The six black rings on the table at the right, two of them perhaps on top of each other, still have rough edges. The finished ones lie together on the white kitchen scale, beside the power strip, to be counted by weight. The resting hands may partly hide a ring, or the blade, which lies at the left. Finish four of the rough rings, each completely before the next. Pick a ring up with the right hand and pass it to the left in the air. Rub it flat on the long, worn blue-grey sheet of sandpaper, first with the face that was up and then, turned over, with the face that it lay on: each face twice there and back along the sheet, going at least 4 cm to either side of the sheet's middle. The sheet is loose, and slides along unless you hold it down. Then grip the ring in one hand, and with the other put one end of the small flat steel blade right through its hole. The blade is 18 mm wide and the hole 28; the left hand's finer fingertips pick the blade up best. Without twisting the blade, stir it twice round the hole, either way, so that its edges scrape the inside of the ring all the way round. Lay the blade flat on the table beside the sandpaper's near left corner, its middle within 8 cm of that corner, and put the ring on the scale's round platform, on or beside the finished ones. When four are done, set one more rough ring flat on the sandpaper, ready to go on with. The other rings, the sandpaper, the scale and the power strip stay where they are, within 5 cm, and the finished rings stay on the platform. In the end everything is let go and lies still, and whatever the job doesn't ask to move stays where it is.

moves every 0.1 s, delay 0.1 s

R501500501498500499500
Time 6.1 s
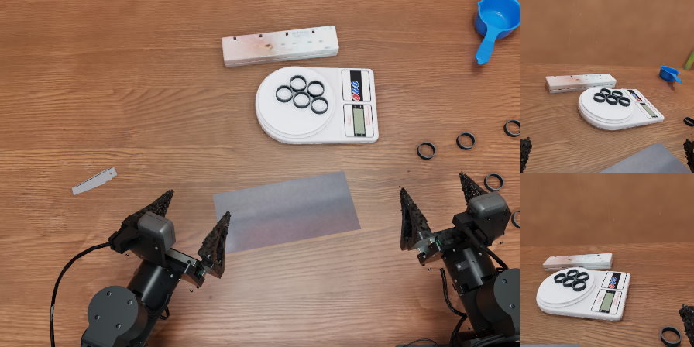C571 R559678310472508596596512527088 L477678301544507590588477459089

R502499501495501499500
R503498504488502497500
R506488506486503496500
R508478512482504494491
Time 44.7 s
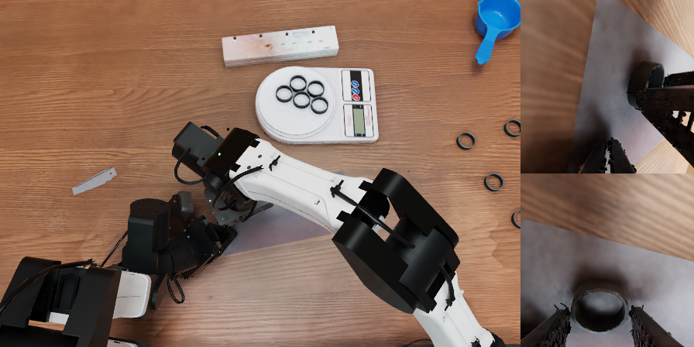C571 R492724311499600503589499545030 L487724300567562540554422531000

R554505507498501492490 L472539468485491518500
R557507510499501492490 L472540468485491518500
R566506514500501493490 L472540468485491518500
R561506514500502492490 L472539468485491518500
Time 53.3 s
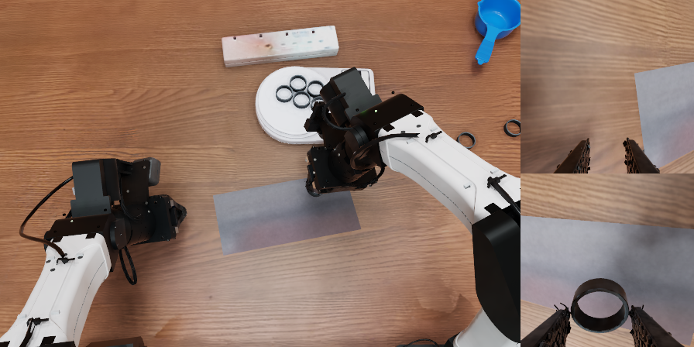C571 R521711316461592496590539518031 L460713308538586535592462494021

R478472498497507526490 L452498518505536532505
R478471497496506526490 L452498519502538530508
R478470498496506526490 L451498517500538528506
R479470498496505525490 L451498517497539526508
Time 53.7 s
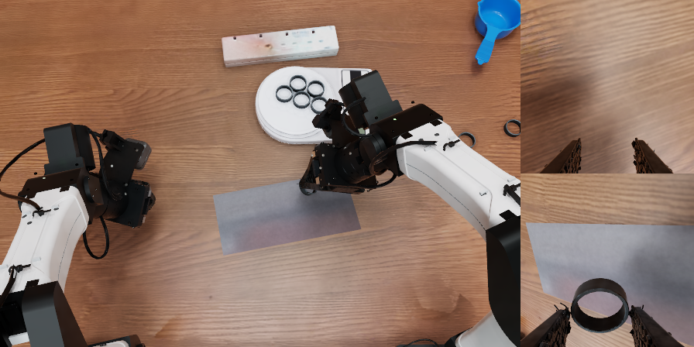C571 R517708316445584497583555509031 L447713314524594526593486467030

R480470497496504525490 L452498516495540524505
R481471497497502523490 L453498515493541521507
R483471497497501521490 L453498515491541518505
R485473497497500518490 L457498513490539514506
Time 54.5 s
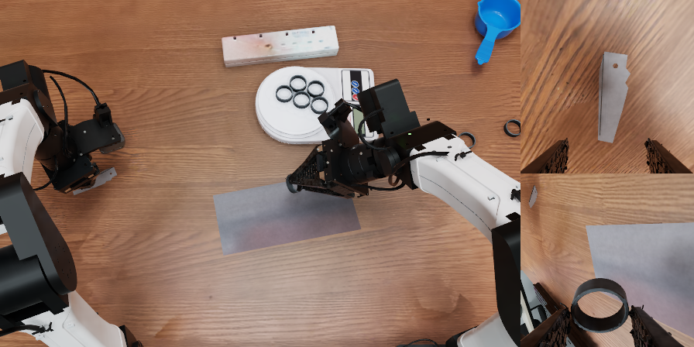C571 R512704316423564497564577499031 L421714325501600501554501416044

R493479501502499508490 L496503499499507501500
R494480502503499507490 L498499500500504500500
R494481502503498506490 L499498501
R495484501502498505490 L499498501
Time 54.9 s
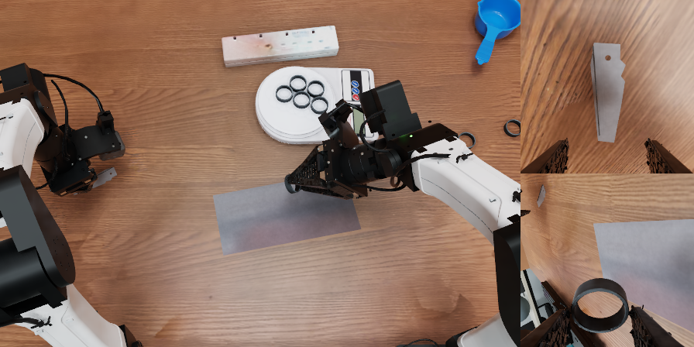C571 R511701315421561497561579498031 L420715324500600499548499412044

R496489502502499503490 L499498501
R497492503
R498494503
R499496504
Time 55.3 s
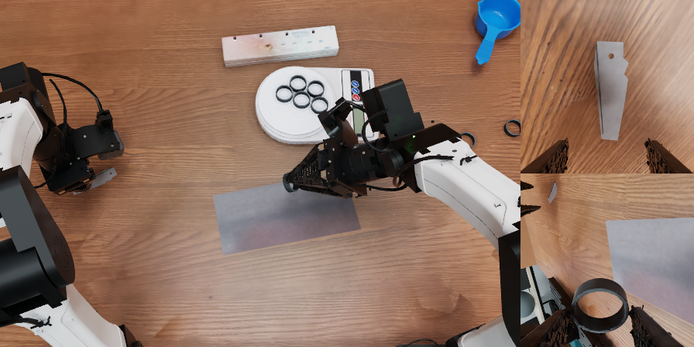C571 R510699315419559496559581499031 L420715324500600499547500412044

R499497503
R499498503
R499499502
hold
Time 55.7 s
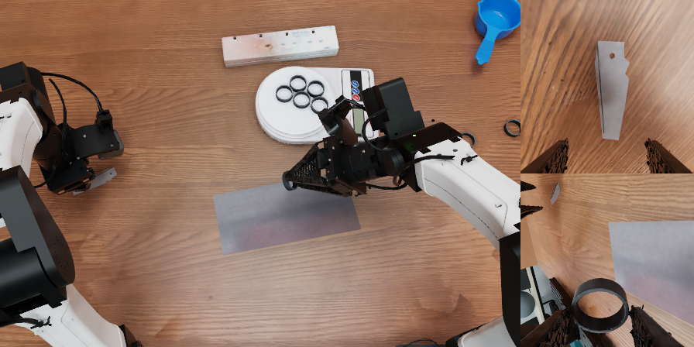C571 R510699316419558497558581500031 L419715324500600500547500412044

hold
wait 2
L500507499
L500514499500499500500
L501522496
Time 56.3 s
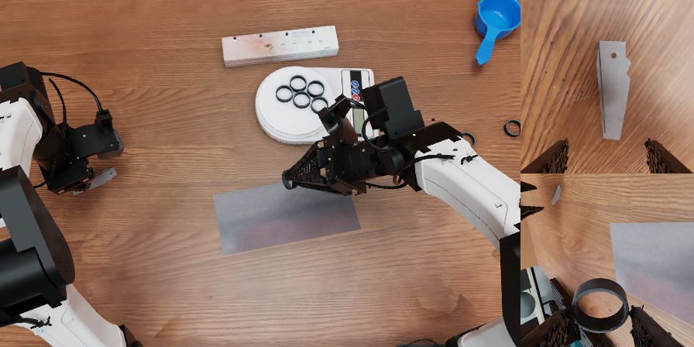C571 R510698316419558497558581500031 L419715326499600502547502412044

L503529490497498499500
L505530486496499498500
L505527486495499498500
L505519487496499498500
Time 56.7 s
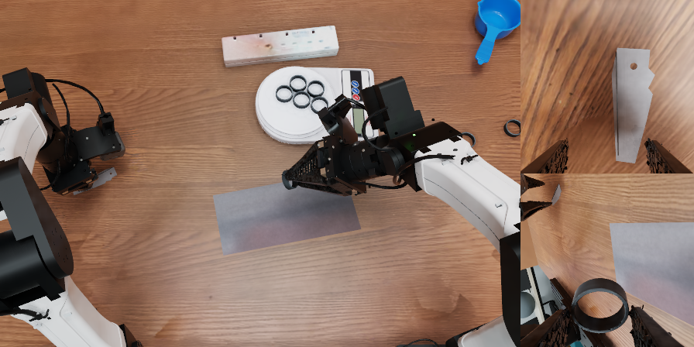C571 R510698316419558497558581500031 L418722326498600503547503412044

L506513488496499498500
L506509488496499499500
L505509489496499499500
L505509488496499499500
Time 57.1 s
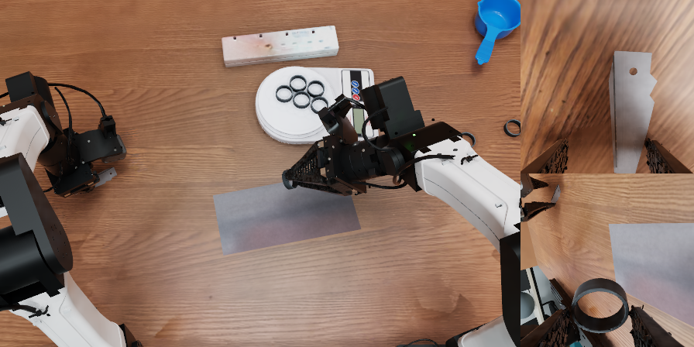C571 R510698316419559497559581500031 L418723326499600502547503412044

L505508489496499499500
L504507491497499499500
L503504495
L502502497
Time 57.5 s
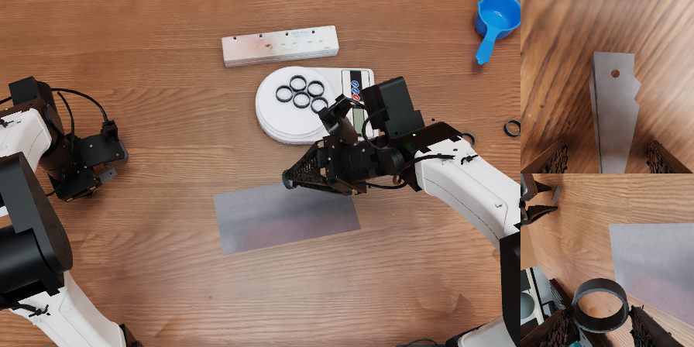C571 R510698316419559497559581500031 L419725324499600500548500412044

L502502497
L502502497499500500460
L502502497499500500460
L502502497499500500481
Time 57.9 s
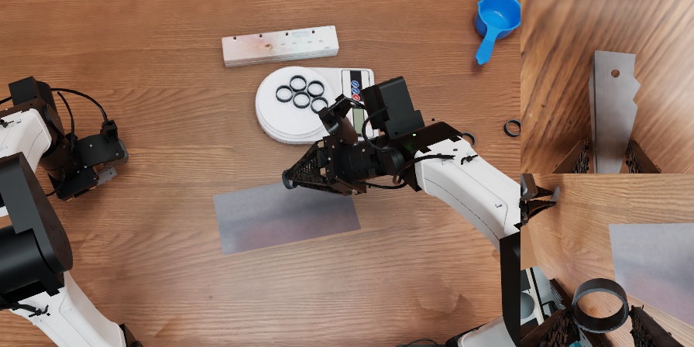C571 R510698316419559498559581500031 L419725324499600500548501412017

L502502496499500500484
L502502496499500500484
L502502496499500499484
L502494496
L502487496
L510476498501502498490
L517466501504503497490
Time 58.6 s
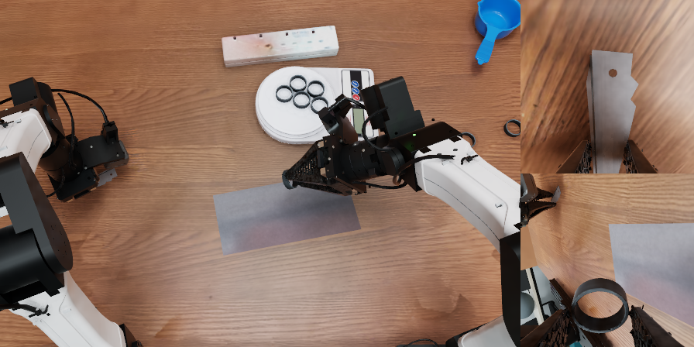C571 R510698316419559498559581500031 L420725321501600496548496412017

L538466506511506491490
L559471508516509486490
L578481503516512480490
L585486501514513477490
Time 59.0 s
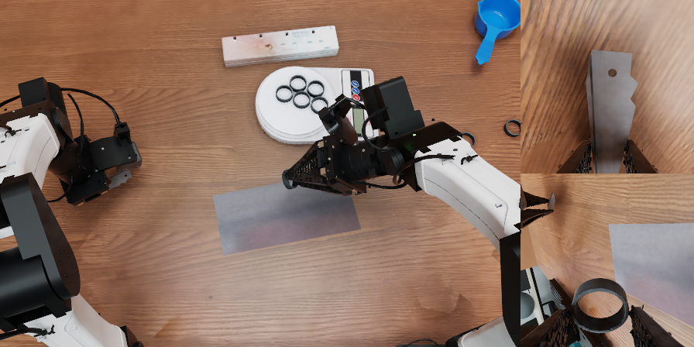C571 R510698316419559498559581500031 L431719321509600503543498410017

L586485500513514475490
L587484500512514474490
L587482499510514472490
L588482497508514471490
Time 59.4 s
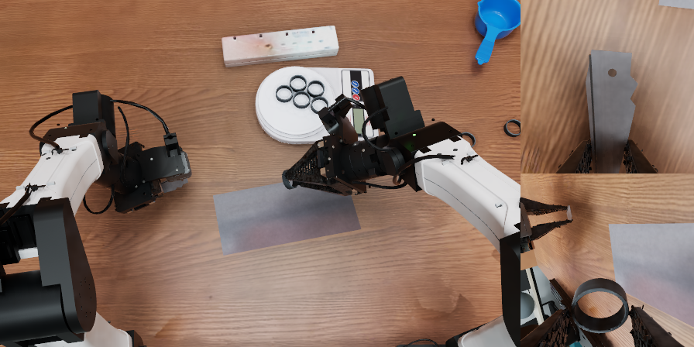C571 R510698316419559498559581500031 L460719319535593509526500403017

L587482496507515471490
L587481494505515471490
L575481493502514474490
L563484491499512478490
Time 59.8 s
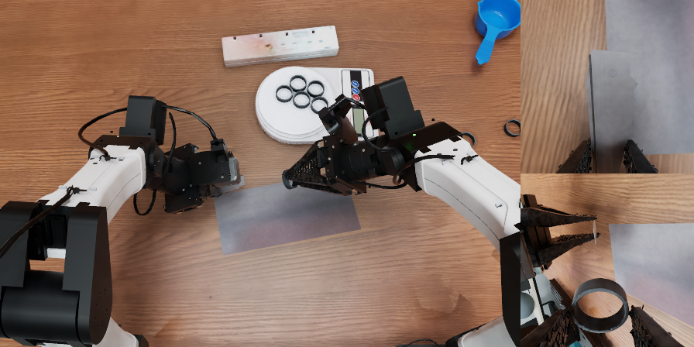C571 R510698316419559498559581500031 L483716319556582509511503401017

L544486493497507484490
L533484496498504489490
L524482500500502493490
L520481502501502495490
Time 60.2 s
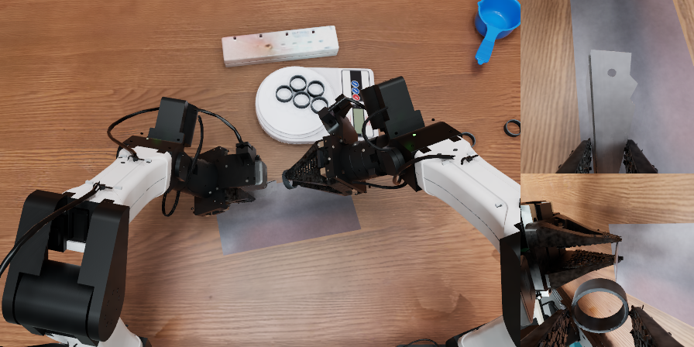C571 R510698316419559498559581500031 L495715316567574502504498400017

L515482505502502496490
L511482507503501496490
L510482508504501496490
L509483507504502496490
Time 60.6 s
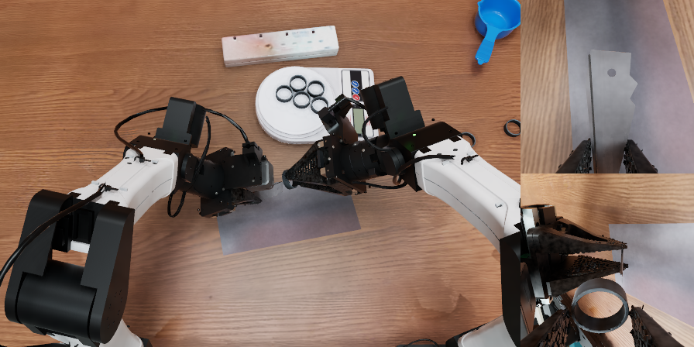C571 R510698316419559498559581500031 L497714315568574500505496400017

L509483507504502496490
L509483507505502496490
L508486506505502497490
L505489503503501498490
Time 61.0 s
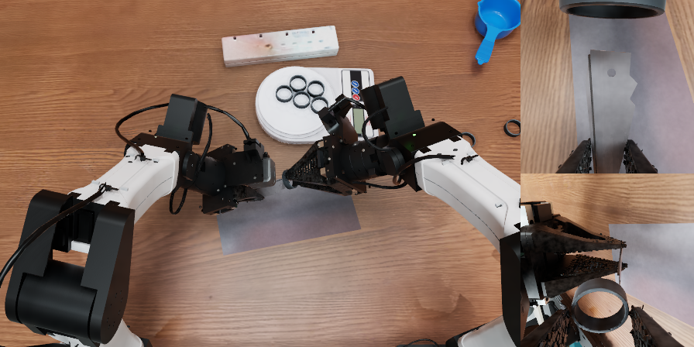C571 R510698316419559498559581500031 L499713316569573501504497400017

L503491503
L501495502
hold
hold
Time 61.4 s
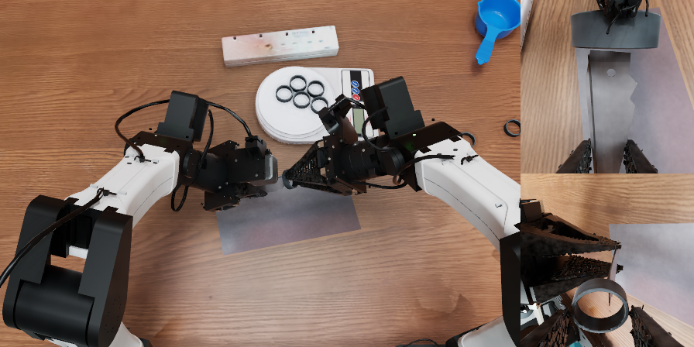C571 R510698316419559498559581500031 L500710317570571502503500400017

hold
L499498499
L499496498
L500496499
L500498500
hold
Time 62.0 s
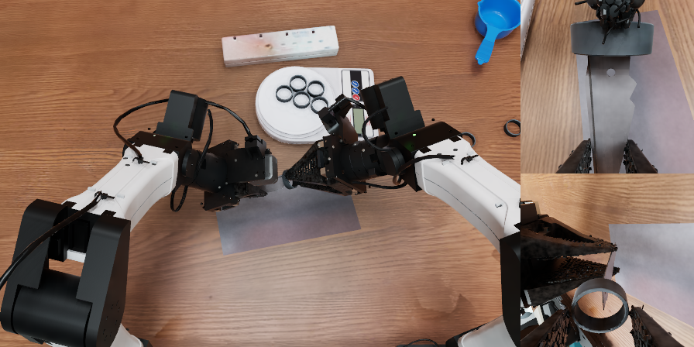C571 R510698316419559498559581500031 L500709317570571502503500400017

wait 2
L500499500
L501498500
L503496500
L504494500
L507491501
